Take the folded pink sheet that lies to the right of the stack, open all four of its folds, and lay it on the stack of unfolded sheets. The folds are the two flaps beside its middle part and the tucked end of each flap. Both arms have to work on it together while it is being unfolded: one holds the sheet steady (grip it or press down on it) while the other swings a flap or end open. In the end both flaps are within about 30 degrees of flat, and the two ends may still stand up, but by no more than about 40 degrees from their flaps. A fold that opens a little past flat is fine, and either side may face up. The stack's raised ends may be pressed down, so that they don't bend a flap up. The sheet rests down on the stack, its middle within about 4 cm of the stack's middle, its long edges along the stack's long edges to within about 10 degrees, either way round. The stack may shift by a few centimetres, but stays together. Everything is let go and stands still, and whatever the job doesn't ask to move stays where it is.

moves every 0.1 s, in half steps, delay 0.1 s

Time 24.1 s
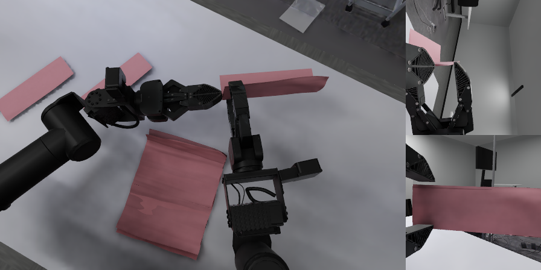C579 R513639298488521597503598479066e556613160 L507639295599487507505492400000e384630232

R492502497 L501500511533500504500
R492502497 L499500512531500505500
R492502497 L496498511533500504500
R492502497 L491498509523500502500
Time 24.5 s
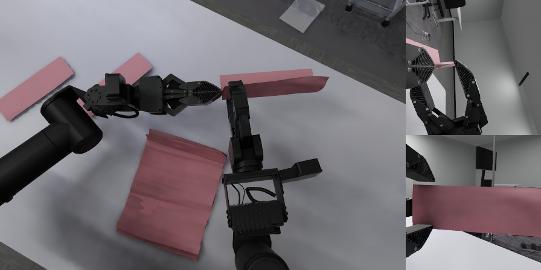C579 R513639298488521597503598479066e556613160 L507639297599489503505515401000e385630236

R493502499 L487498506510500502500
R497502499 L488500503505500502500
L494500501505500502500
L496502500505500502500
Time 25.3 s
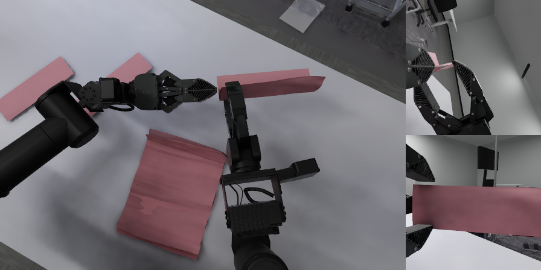C579 R512639298486521597503598479066e556613160 L504638297599490502504527404000e384629238

L504498500
L507498501
L509498500
L500500500
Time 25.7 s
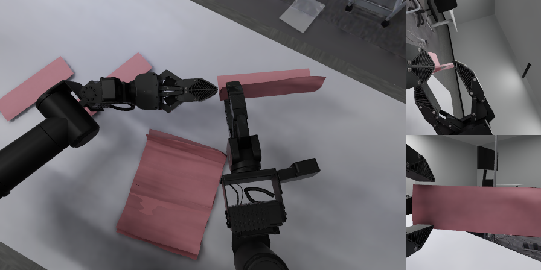C579 R512639298487521597503598479066e556613160 L505638298599490502504527404000e385629238

L500500500
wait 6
L495506489490510503516
L490510478478520506516
L493512477477524507514
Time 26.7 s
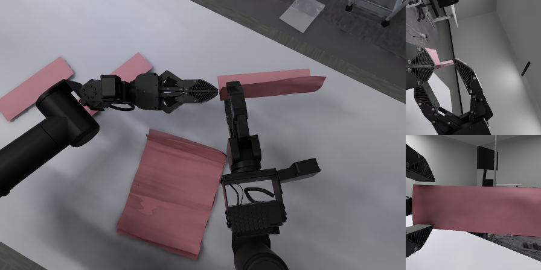C579 R512639298487521597503598479066e556613160 L505639296600491497499521402006e385629239

L499510476477524507505
L500512478477524507500
L498510477477524507500
L506506488487514504500
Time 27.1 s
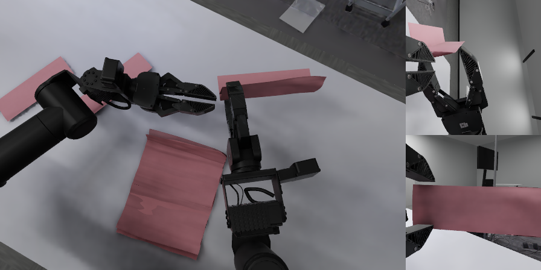C579 R512639298487521597503598479066e556613160 L504641291598494481482503402015e384627242

L513502498
L513502514
L512504525
L511500528497486508500
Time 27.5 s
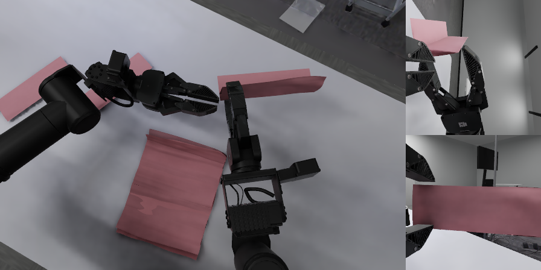C579 R512639298487521597503598479066e556613160 L505642291597495478477499403015e385627245

L511496523492472515500
R490500498 L515486508490472520517
R492500497 L525480501489476523517
R493500499500498500490 L520474499492484520523e489500492
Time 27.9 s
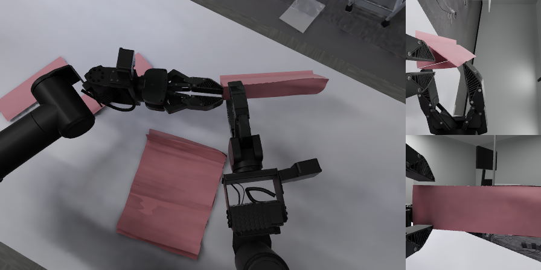C579 R513639298487521597503598479067e556613160 L509642296600507495496491401023e381626243

L508478498494490514515e496500495
L506482504494490514509
L506482504494490514500
L504482505494494516500
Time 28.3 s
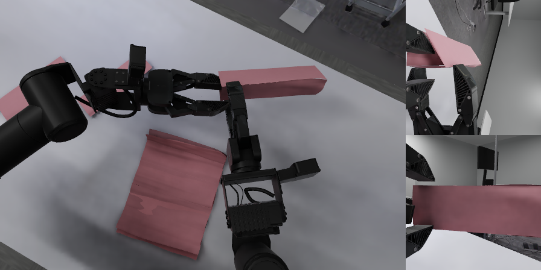C579 R512639298487521597503598479067e556613160 L511641295598520503506484401040e380626243

L504482503494496516500
L504482503494498516500
L503482501494498516500
L504484503497498508460
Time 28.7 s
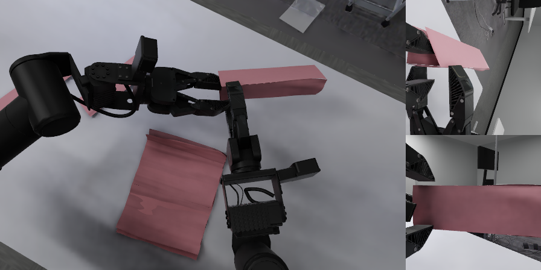C579 R512639298486521597503598479067e556613160 L511640295594534504511479403041e381625246

L504484505500500500460
L504488503501500497469
L503494501501500497489
R503498501 L504496498
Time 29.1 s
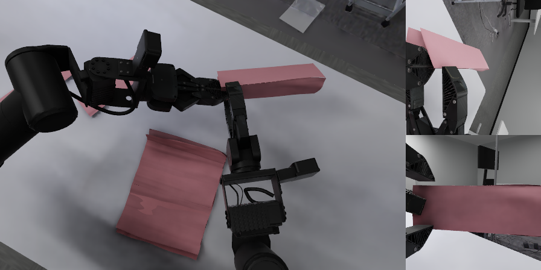C579 R512639298486521597503598479067e556613160 L511639296593536504513479403002e382625248

L504496498
L502496499
L502496499
L502496499
L502496499
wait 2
R502500499500500500522
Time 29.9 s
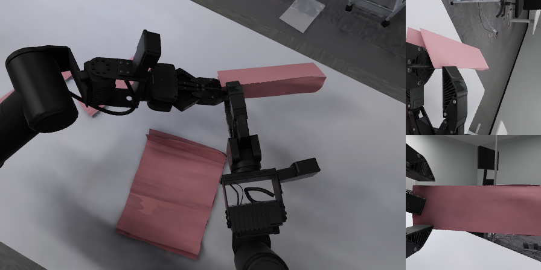C579 R512639298486521597503598479067e556613160 L511639296594535504512479403002e382625248

R501500497500500500522
R503496479500500500518
R504490462500500500507 L497508504
R508492447503494501500 L487508502515504499499
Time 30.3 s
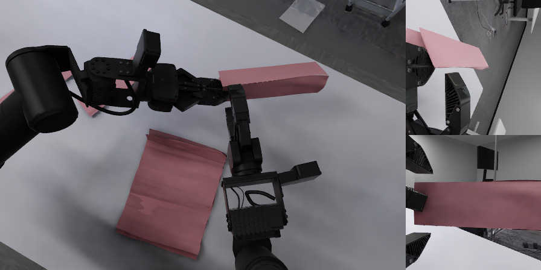C579 R513638295487521597503598479088e558610157 L512637295594534504511479403002e381624248

R508496443505488502500 L477508502529508495499
R511504441503486501500 L471514496533510495499
R510504442503486501500 L471516496531510496499
R511502446503486501460 L471516494532510493499
